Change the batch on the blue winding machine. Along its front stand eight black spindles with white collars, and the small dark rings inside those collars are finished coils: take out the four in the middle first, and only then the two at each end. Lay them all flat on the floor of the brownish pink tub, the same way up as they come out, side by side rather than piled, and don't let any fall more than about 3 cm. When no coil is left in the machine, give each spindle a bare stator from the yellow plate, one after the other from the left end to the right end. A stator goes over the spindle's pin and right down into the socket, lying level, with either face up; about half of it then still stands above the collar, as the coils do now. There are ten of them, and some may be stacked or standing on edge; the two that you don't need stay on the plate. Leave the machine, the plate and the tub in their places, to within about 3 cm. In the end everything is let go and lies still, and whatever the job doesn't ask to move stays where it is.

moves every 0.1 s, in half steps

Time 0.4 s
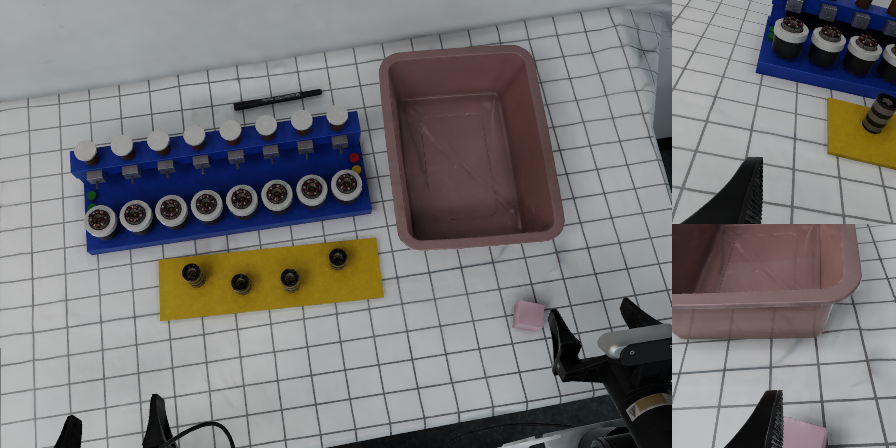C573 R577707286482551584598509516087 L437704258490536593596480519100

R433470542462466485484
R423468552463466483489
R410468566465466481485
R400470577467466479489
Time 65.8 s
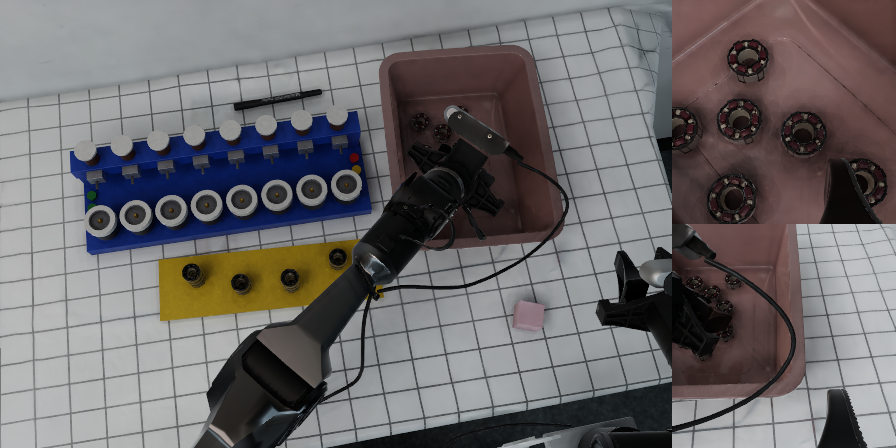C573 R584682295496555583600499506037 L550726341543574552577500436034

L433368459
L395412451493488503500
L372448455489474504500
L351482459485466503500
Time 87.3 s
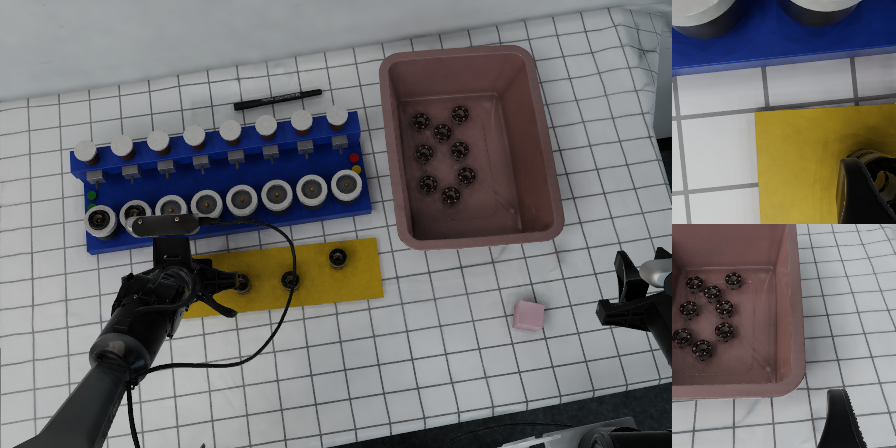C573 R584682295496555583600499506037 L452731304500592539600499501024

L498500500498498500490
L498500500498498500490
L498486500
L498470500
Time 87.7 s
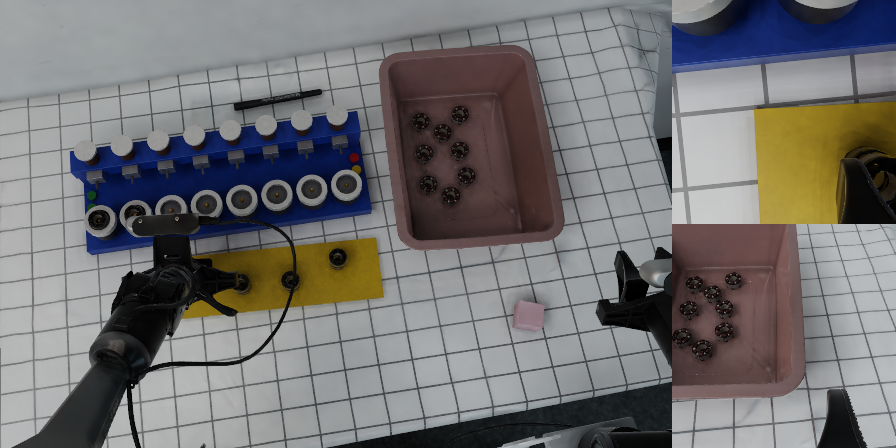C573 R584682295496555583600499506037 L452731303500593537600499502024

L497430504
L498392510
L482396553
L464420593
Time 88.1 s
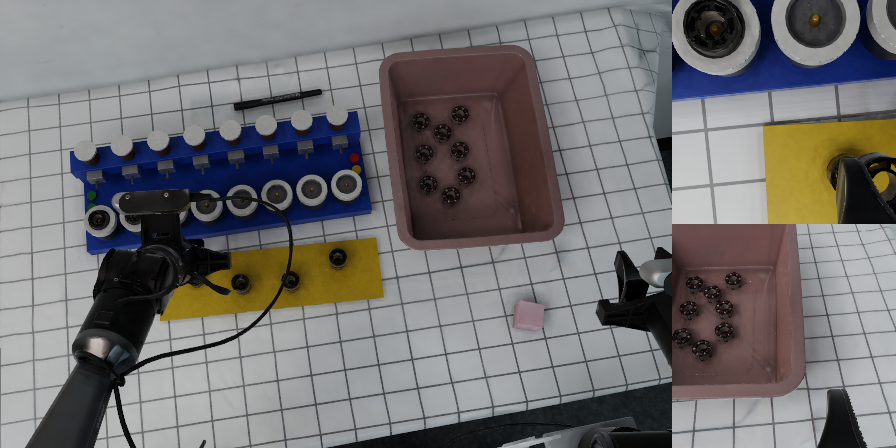C573 R584682295496555583600499506037 L451719306500593537600499502024

L455460607
L458492604500502500490
L473516566
L485526534
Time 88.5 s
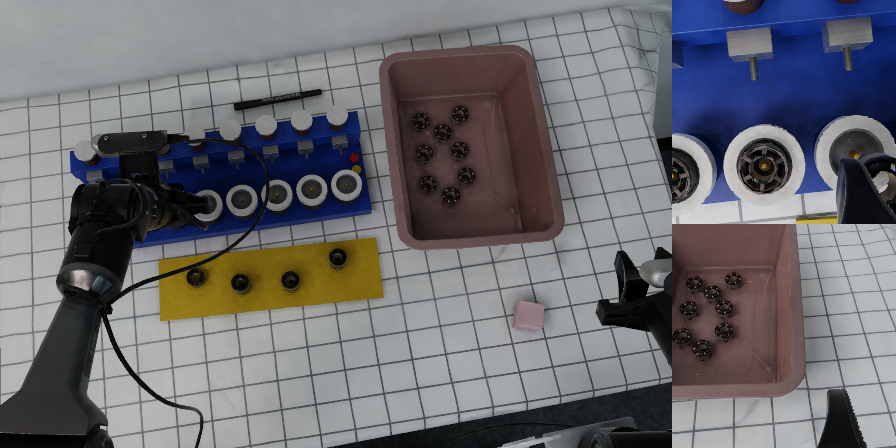C573 R584682295496555583600499506037 L445716324500593537600499502024

L494518511
L496502509
L498494510
L497494507
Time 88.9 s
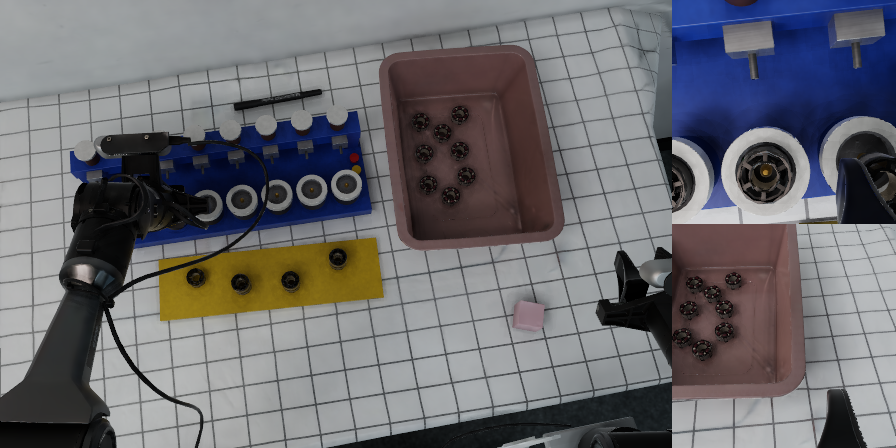C573 R584682295496555583600499506037 L444719324500594535600499501024

L498492508
L498492508
L497494506
L497496504
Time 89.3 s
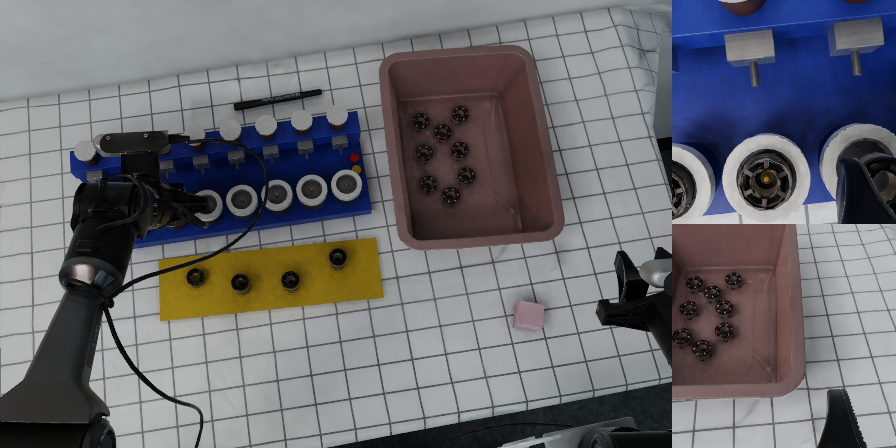C573 R584682295496555583600499506037 L444718325501593537600499501024

L500496502
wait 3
L500506498498500500490
L500512498496500501490
L500518498494502501490
L501522496494500501490
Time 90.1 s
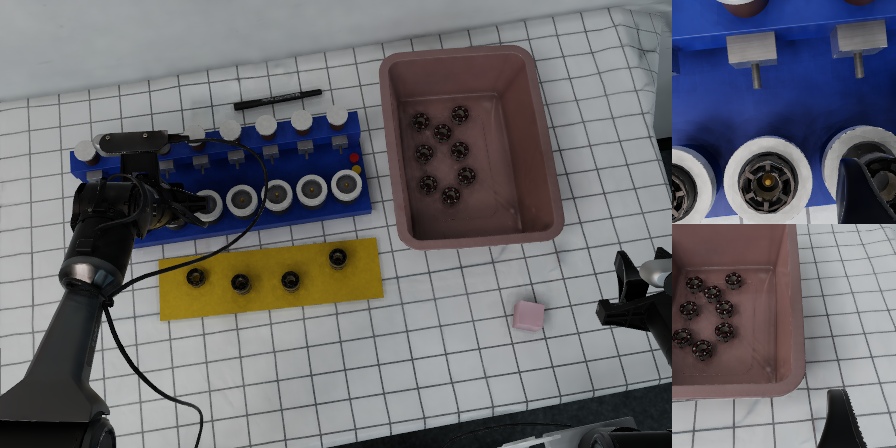C573 R584682295496555583600499506037 L444719325500593537600499501024

L500522498494500501490
L500520500494500501490
L500518500494502501490
L500514502
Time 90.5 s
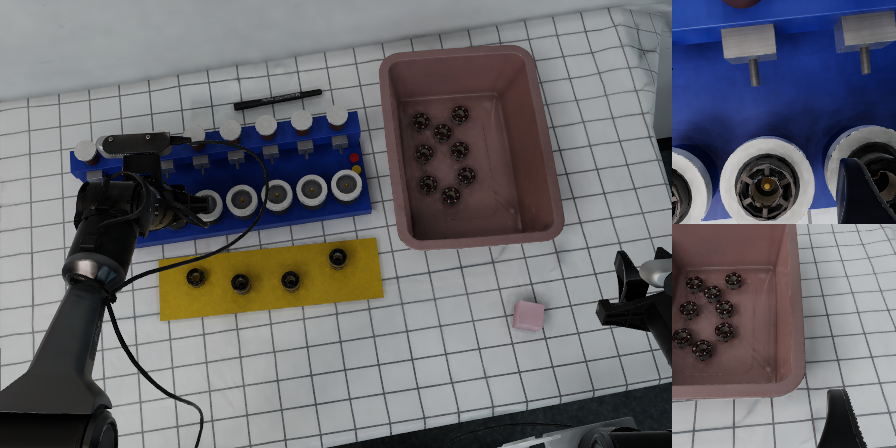C573 R584682295496555583600499506037 L444721325500594535600499501024

L500510500
L500508498
L500508498
L500508498
L500506498
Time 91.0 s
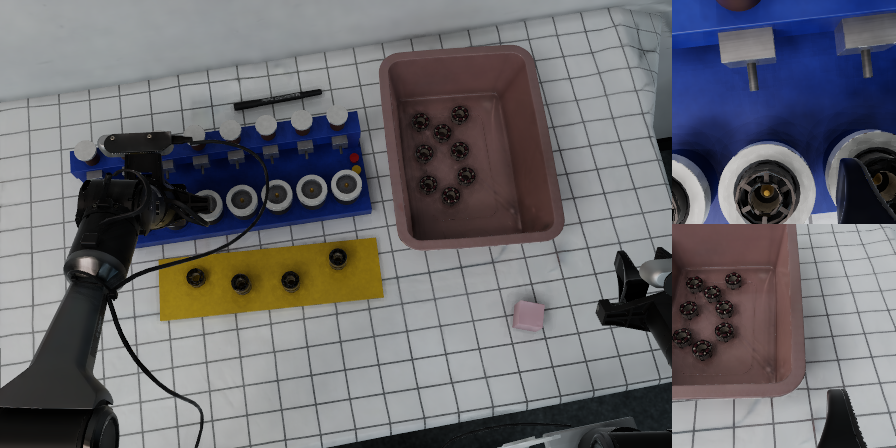C573 R584682295496555583600499506037 L444722325500594534600499501024

L500504498
hold
hold
hold
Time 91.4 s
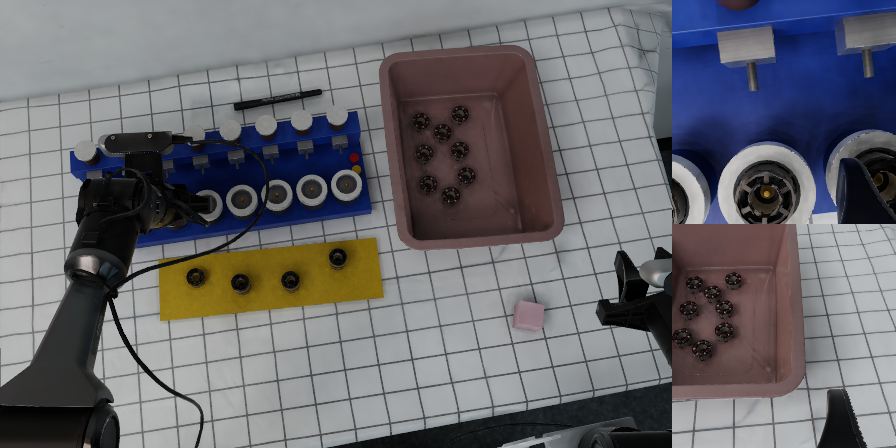C573 R584682295496555583600499506037 L444722325500594534600499501024

L500500498500500500514
L500500498500500500510
L500488492500500500505
L500474488
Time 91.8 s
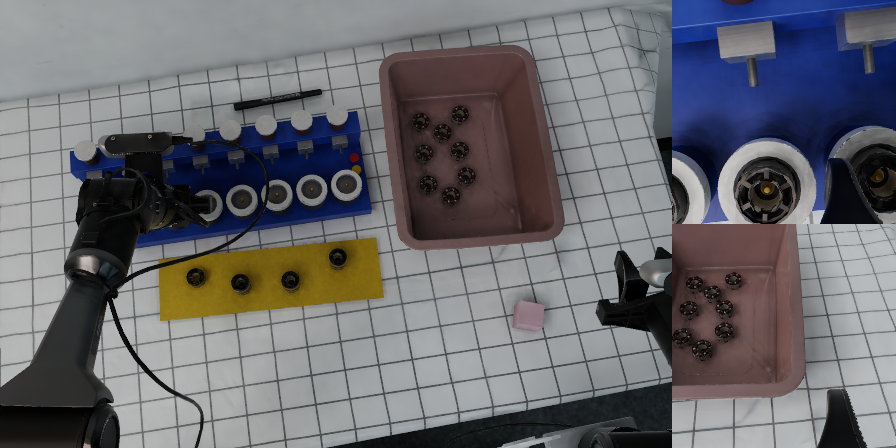C573 R584682295496555583600499506037 L444722325500594533600499501034

L499458482
L500446478
L522450461
L541460445504504499500
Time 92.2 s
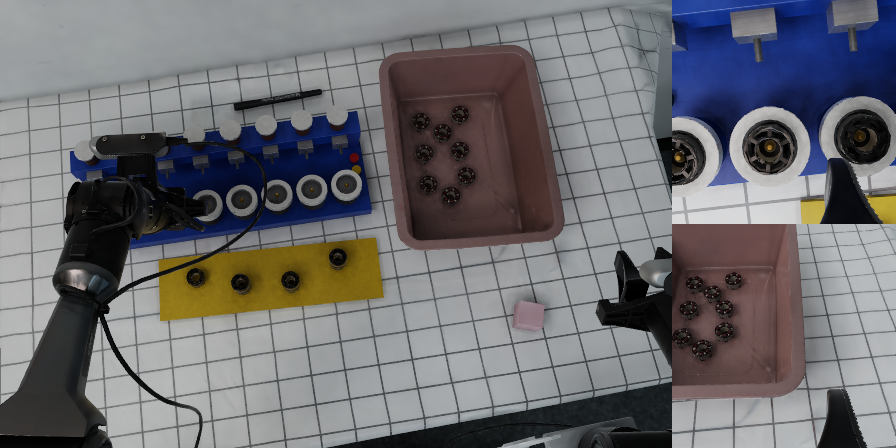C573 R584682295496555583600499506037 L444715322500594533600499501034

L575478429509508498500
L601492422513510498500
L609512429516512499500
L606526437519512497500
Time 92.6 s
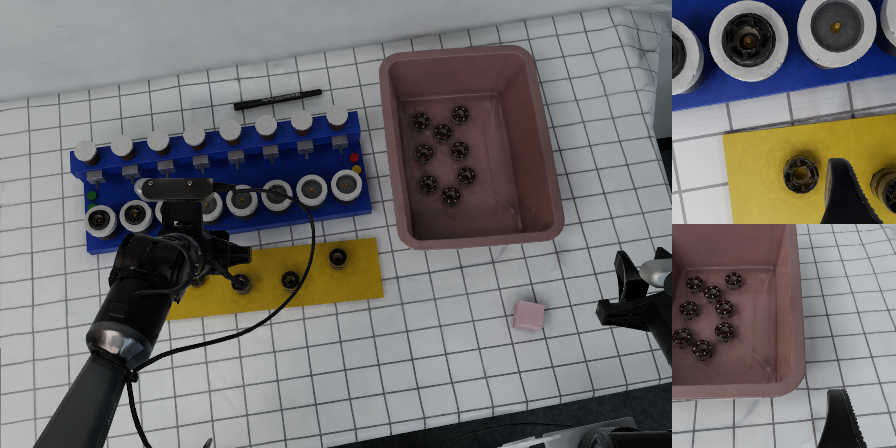C573 R584682295496555583600499506037 L461715306504593536600498494034

L575552459515508499500
L547572476511504498500
L523562494509500498500
L512550502506500499500
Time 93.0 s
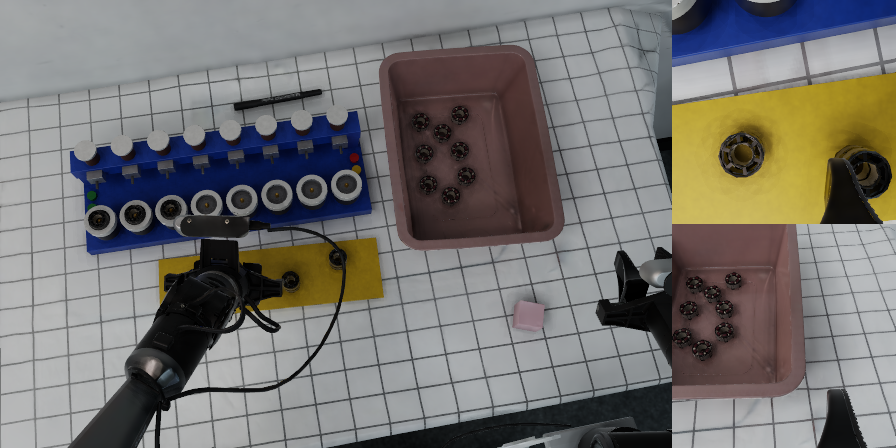C573 R584682295496555583600499506037 L468725301504592539600498493034

L507526505506502499500
L507510505506502499500
L507504503
L507502503
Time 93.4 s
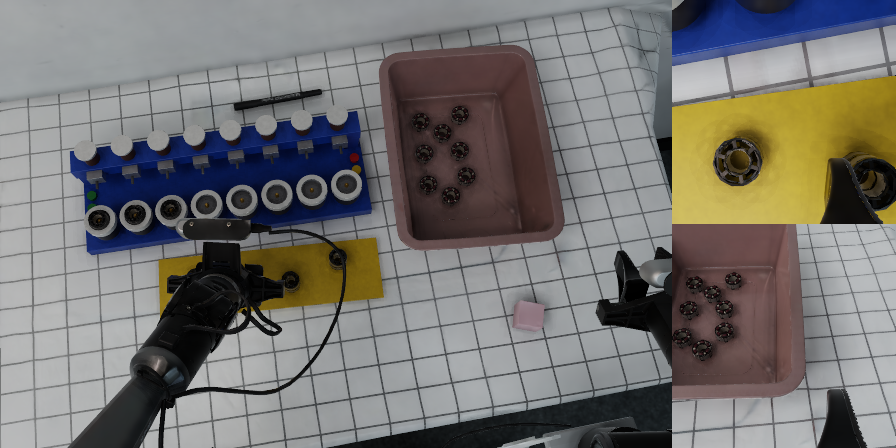C573 R584682295496555583600499506037 L468727302504591541600498493034

L506502501
L506502501
L504502501
hold
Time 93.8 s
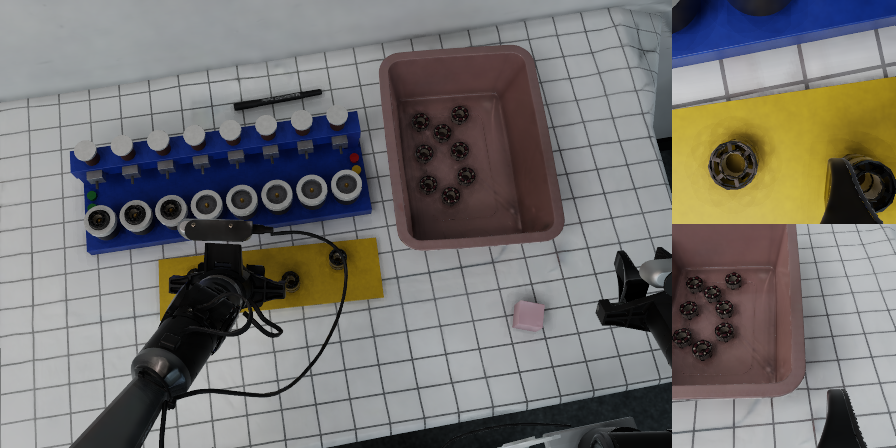C573 R584682295496555583600499506037 L469727302505591542600498492034

hold
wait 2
L498508498498500502500
L496516497496500501500
L497522495494500501500
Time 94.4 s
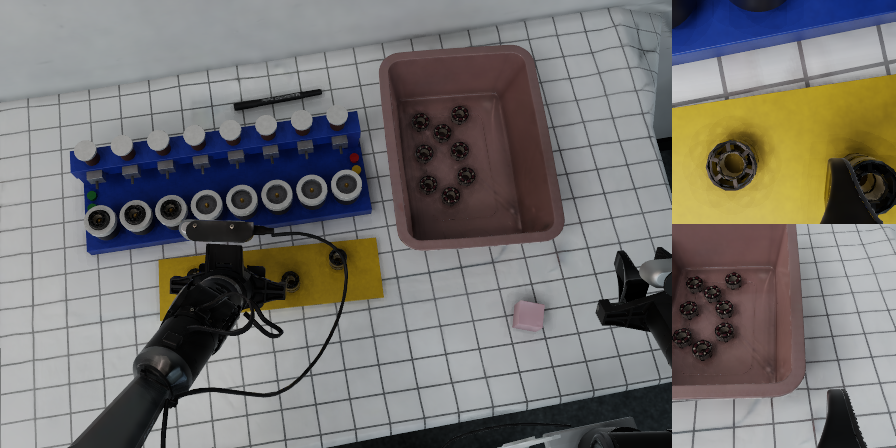C573 R584682295496555583600499506037 L469728301505591541600498492034

L497524495493500503500
L496518497494500501500
L496512497
L496504499
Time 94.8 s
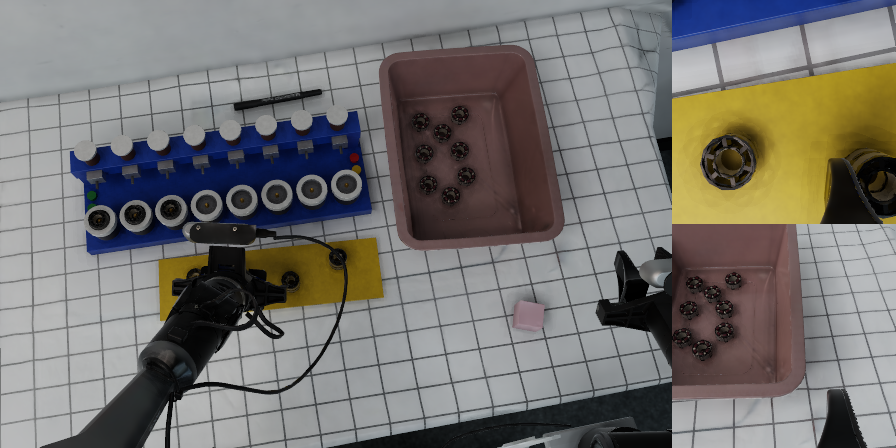C573 R584682295496555583600499506037 L468731301504592538600500491034

L496500501
hold
hold
L498500500500498500480
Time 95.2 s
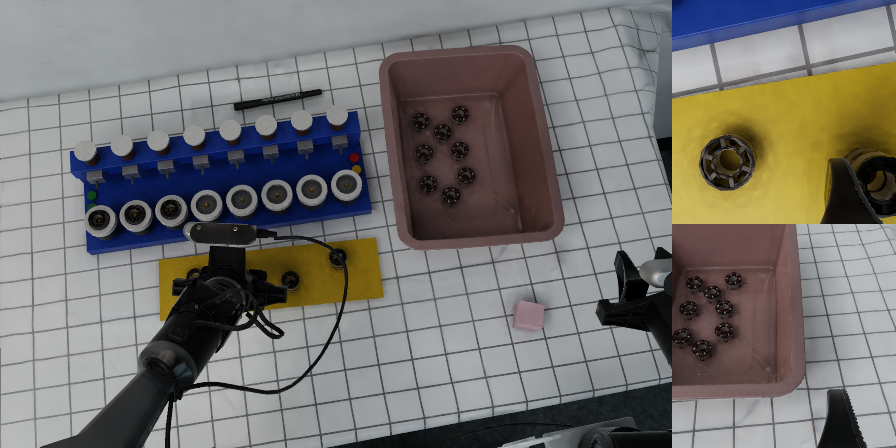C573 R584682295496555583600499506037 L469732301504592538600499491029

L498500500500498500480
L498500500500498500490
L498500500500498500490
L498500500500498500490
L498482500
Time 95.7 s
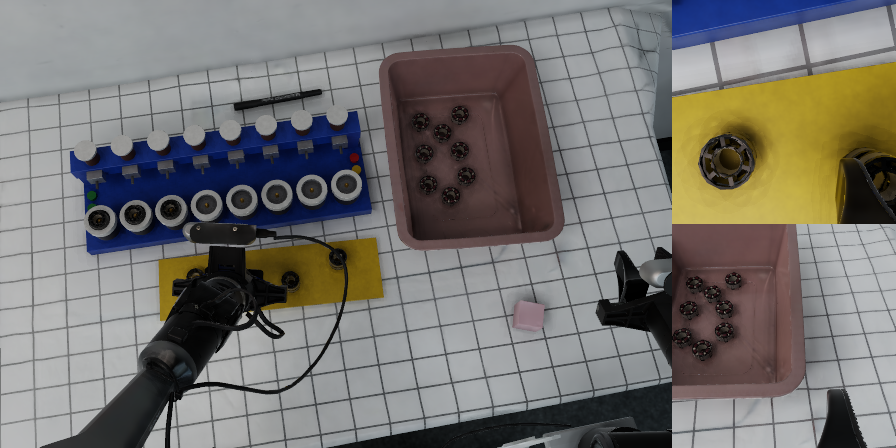C573 R584682295496555583600499506037 L469732301504592538600499491024

L498464500
L494420511
L491380525
L470394570
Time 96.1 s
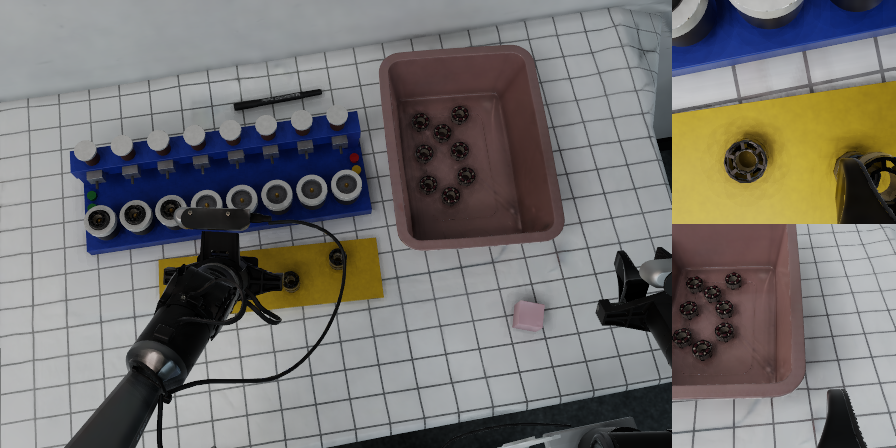C573 R584682295496555583600499506037 L467720304503592538600499493024

L449428606500504500490
L440468621
L441496617496506501490
L463516576496506501490
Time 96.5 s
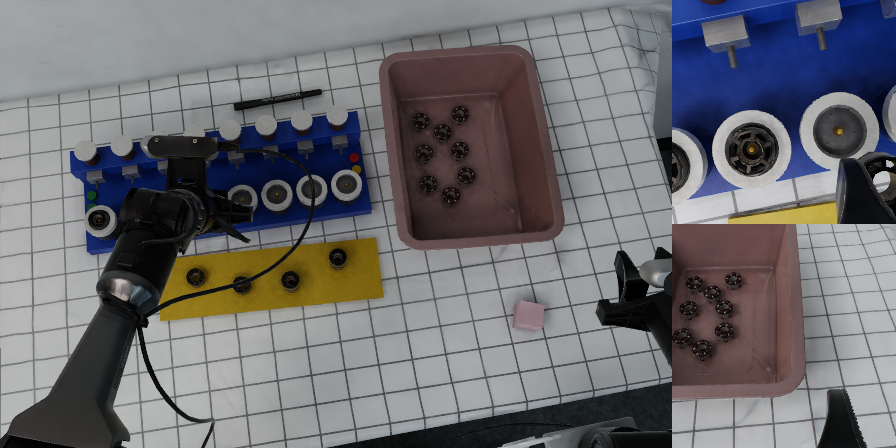C573 R584682295496555583600499506037 L458715324504592538600499492024

L480528539
L496518511
L503504507
L505494507
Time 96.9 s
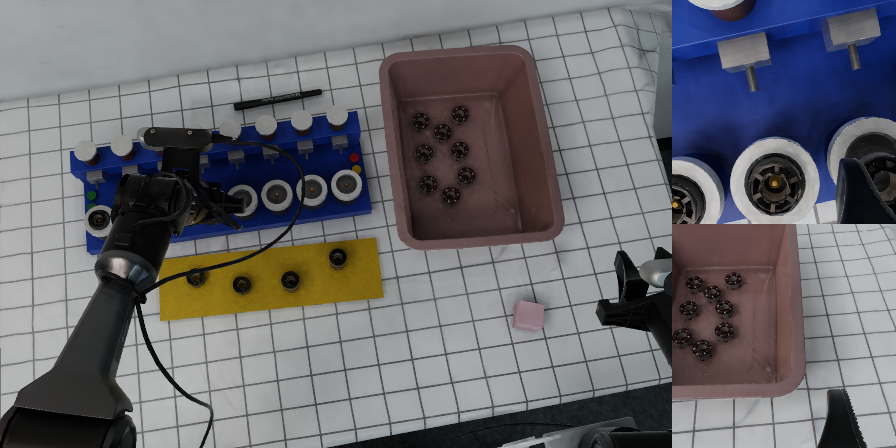C573 R584682295496555583600499506037 L456719326504593536600500491024

L505492507
L505492507
L505492507
L503492507
L501492506
L501496504
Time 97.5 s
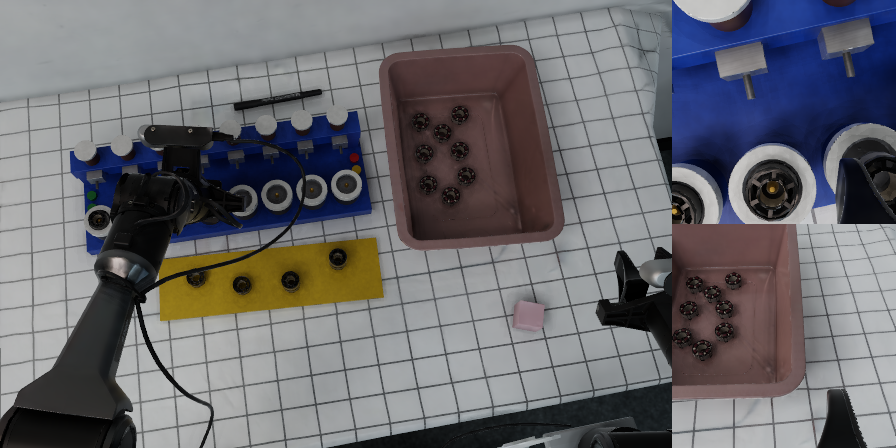C573 R584682295496555583600499506037 L456718327504593537600499490024

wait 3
L500508500498500500490
L500516498496500499490
L500520498494500499490
L500522498
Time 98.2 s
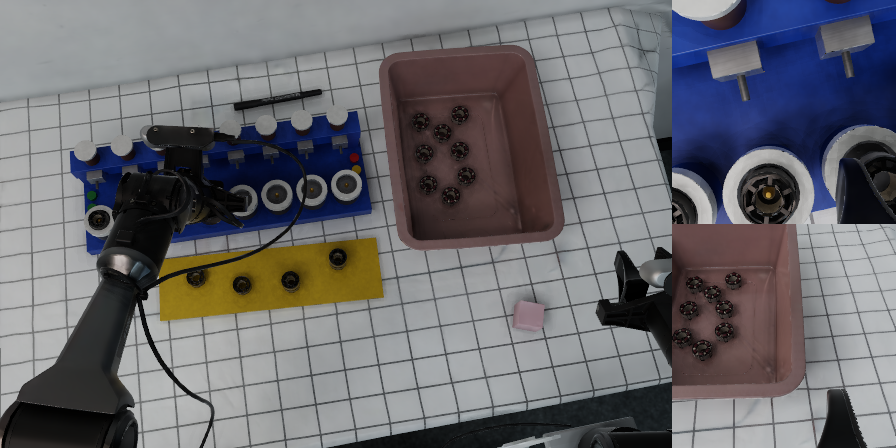C573 R584682295496555583600499506037 L456720327505593535599499490024

L498518498496500501490
L498516500
L498512500496498501490
L498510502
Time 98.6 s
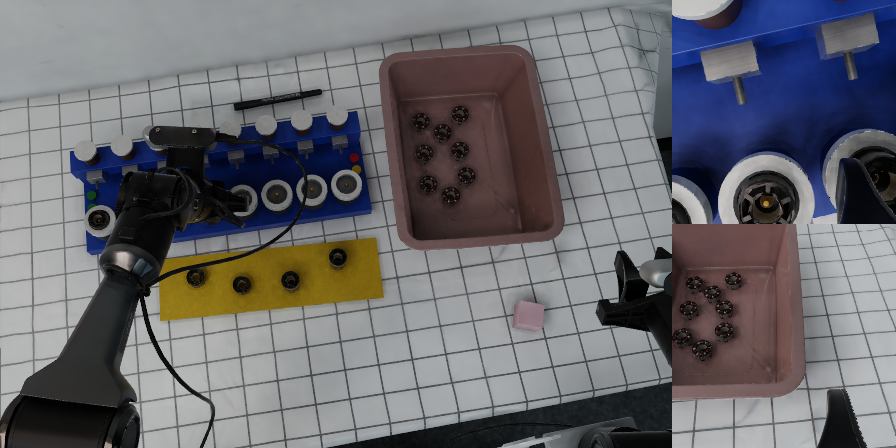C573 R584682295496555583600499506037 L457722327505594535599499490024

L498510498
L497508495
L497508495
L497508495
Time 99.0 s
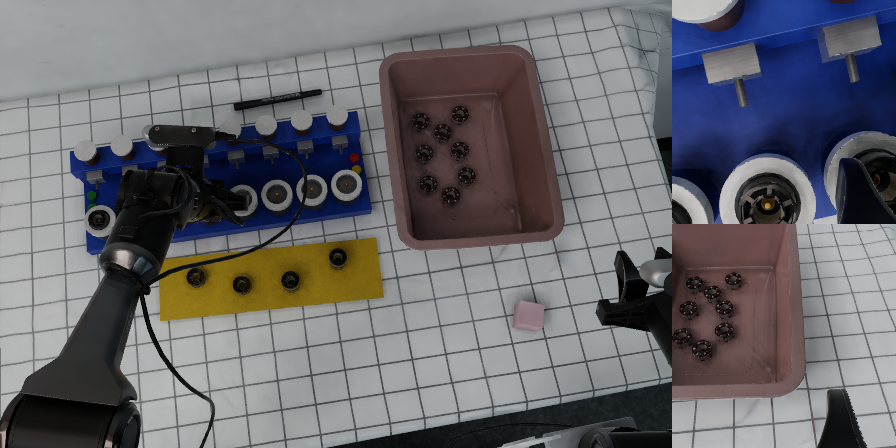C573 R584682295496555583600499506037 L456722327505594534600499490024

L497508495
L497508495
L499508496
L498504498
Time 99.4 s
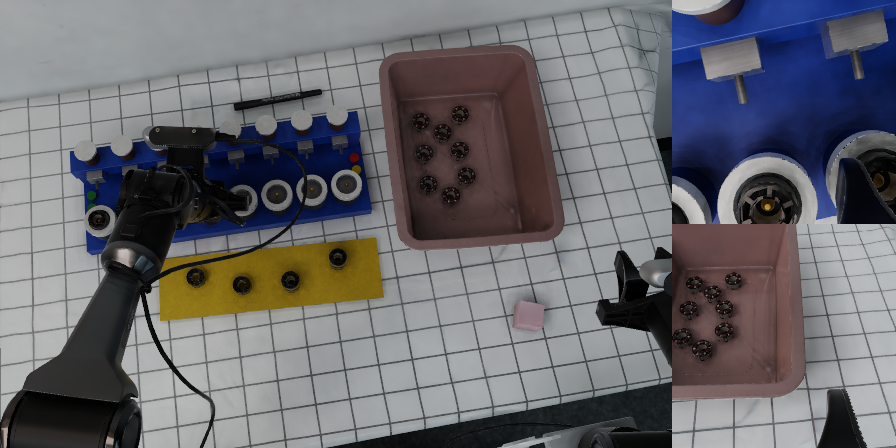C573 R584682295496555583600499506037 L456723327504594533600498491024

hold
hold
L498498498500502500514
L500498498500502500510
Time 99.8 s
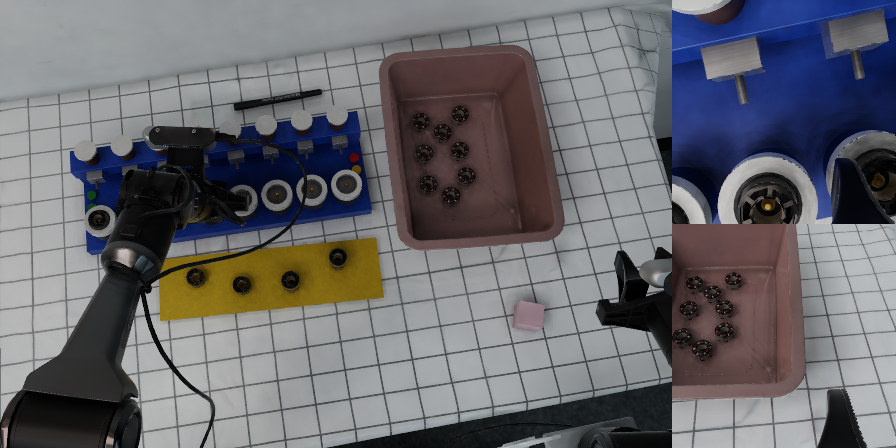C573 R584682295496555583600499506037 L456723327504594533600498491031

L500486492500502500505
L501474486
L500456480
L498444477
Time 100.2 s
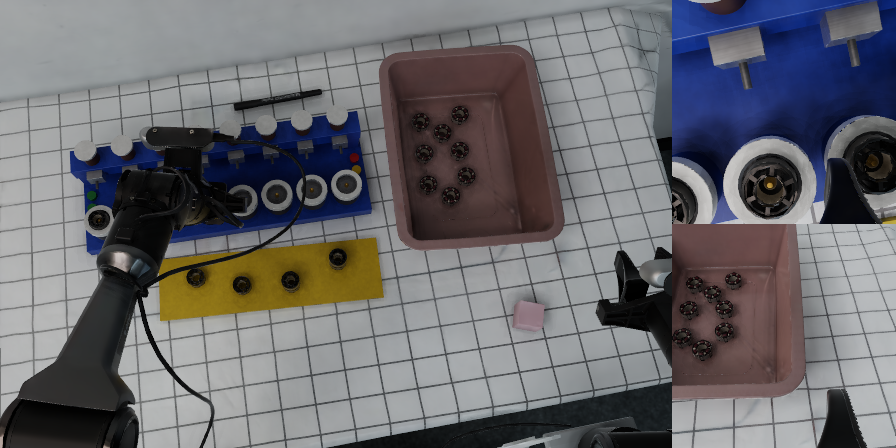C573 R584682295496555583600499506037 L456719325504594532600499491034

L522448459
L548458442504504499500
L590476426509506498500
L617488421511508496500
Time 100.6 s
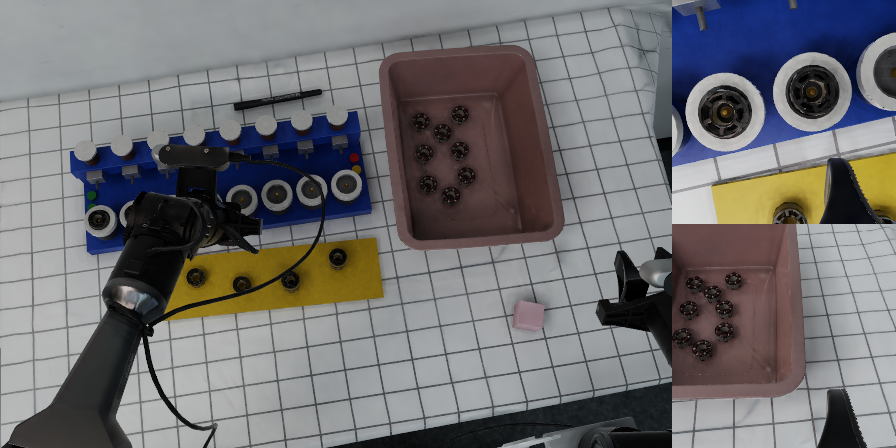C573 R584682295496555583600499506037 L465714315505594533599499489034

L630502425515510495500
L629510431518510493500
L599542450513506494500
L569568468509502494500
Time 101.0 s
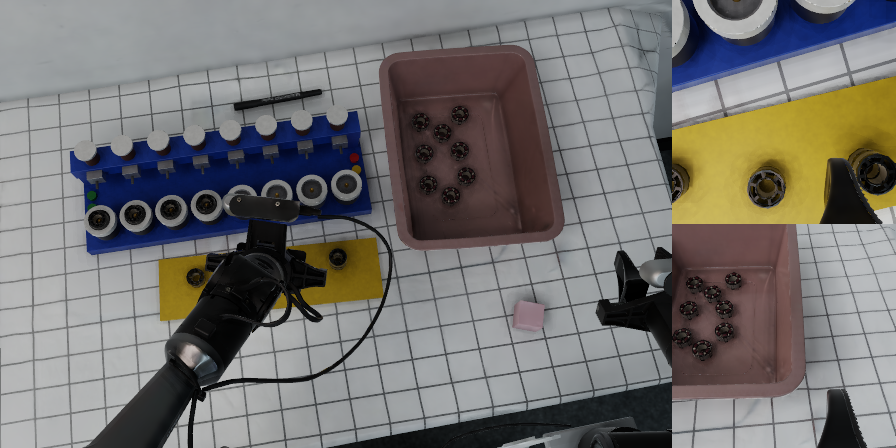C573 R584682295496555583600499506037 L482717304507592537599499484034

L537564487507500495500
L519554497505500497500
L512528502
L509510504505502497500
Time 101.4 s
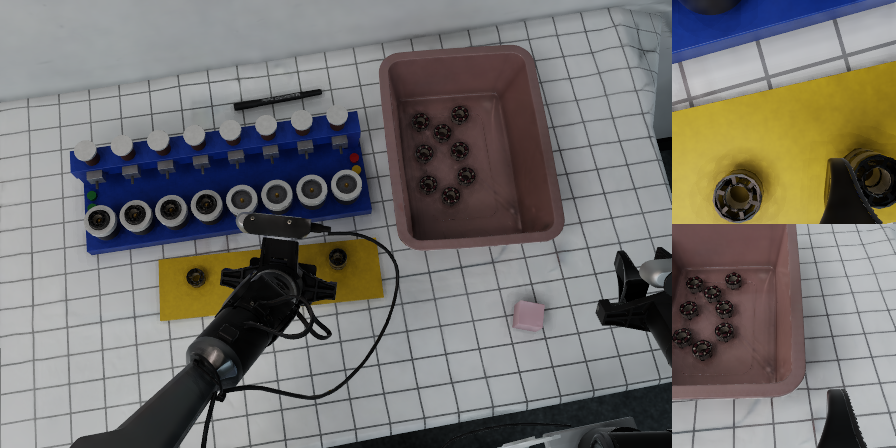C573 R584682295496555583600499506037 L485727302507592539599499485034

L510502502
L510500502
L508500500
L508500500
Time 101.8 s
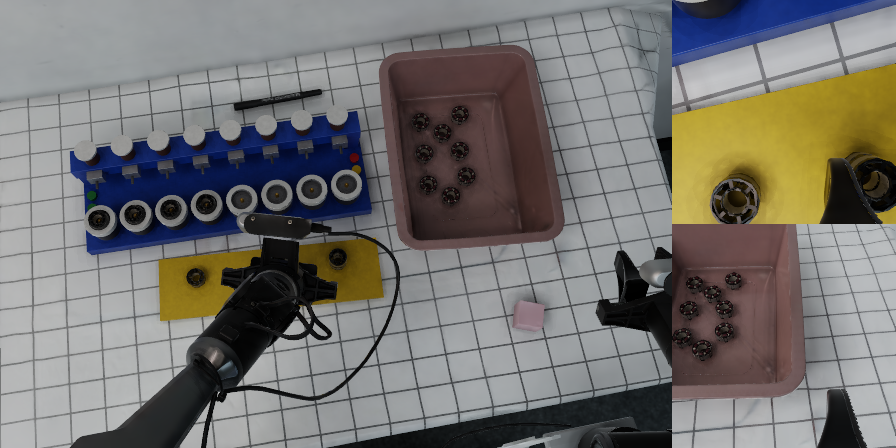C573 R584682295496555583600499506037 L485727302508591540599498484034

L506500499
L504498501
hold
hold
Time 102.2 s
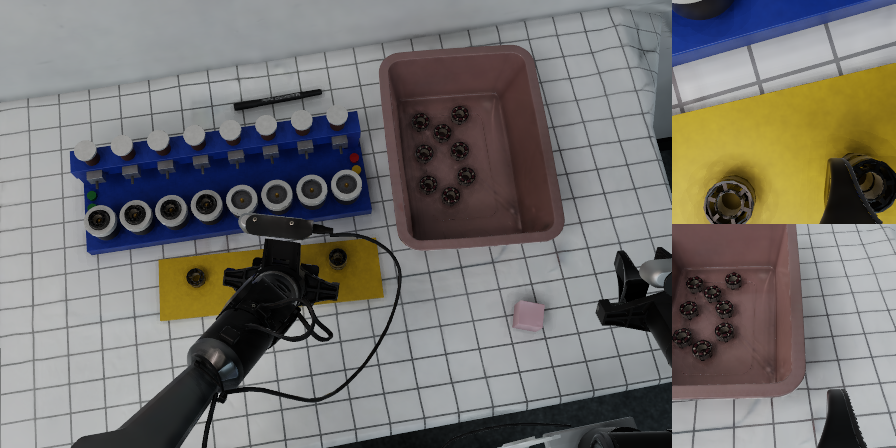C573 R584682295496555583600499506037 L486727302509591540599498484034

hold
L500506498498500500500
L501514496496500501500
L501520494
L499526494493500503500
L499520496495500503500
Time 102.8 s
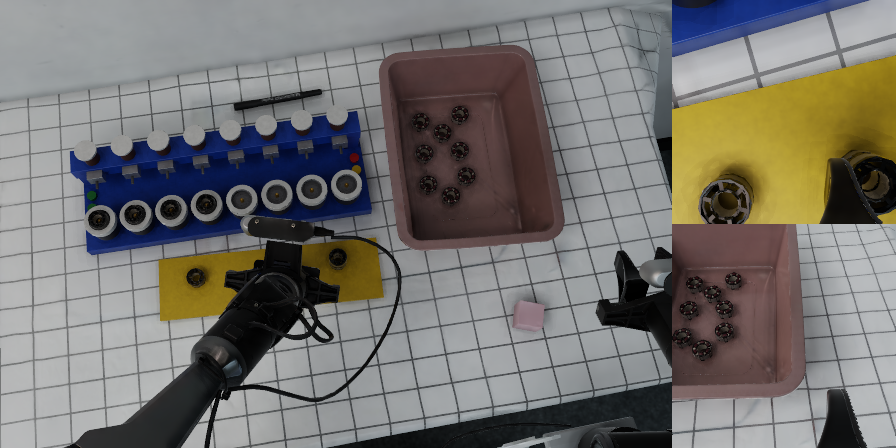C573 R584682295496555583600499506037 L486730301508592538599498483034

L499516496
L498508498
L500506500
L500504500
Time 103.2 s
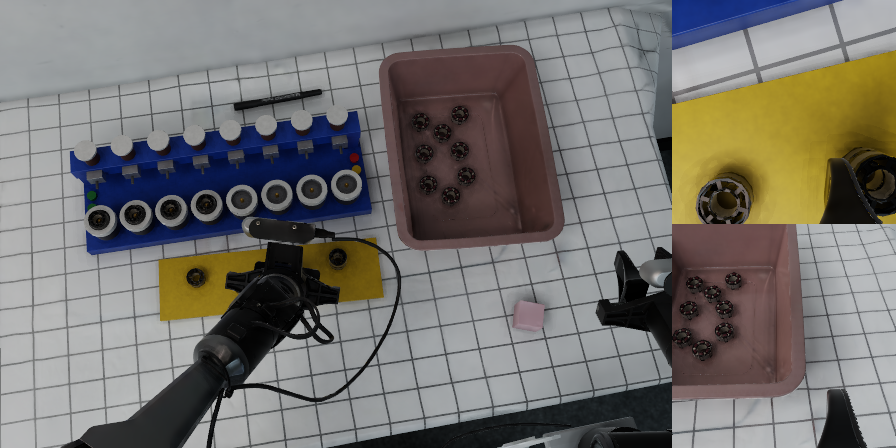C573 R584682295496555583600499506037 L486731301507592538599499483034

hold
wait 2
L500502500498500500480
L500500500498500500480
L500500500498500500490
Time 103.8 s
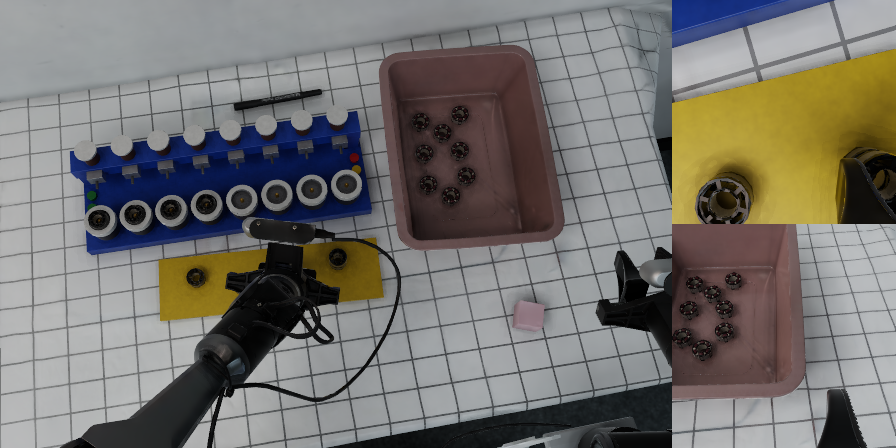C573 R584682295496555583600499506037 L486731301507592537599499483024

L500500500500500500490
L500500500500498500490
L498480500
L500458500
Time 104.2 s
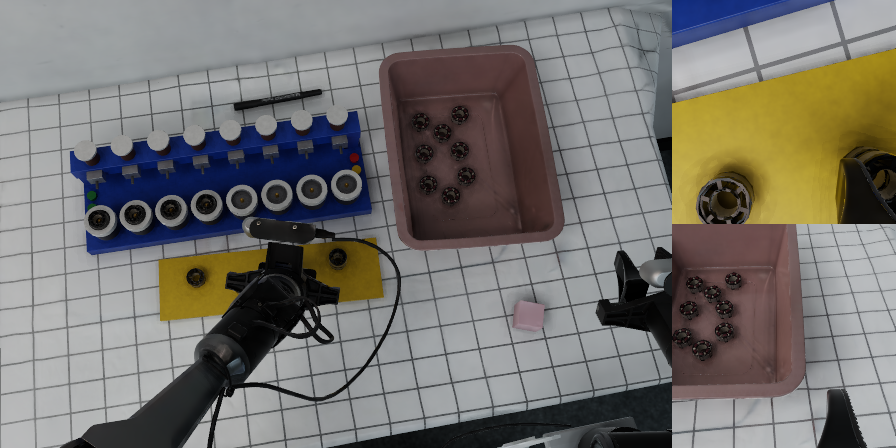C573 R584682295496555583600499506037 L486731301507593537599499483024

L489416514
L482378529
L452398572500504500490
L422434609
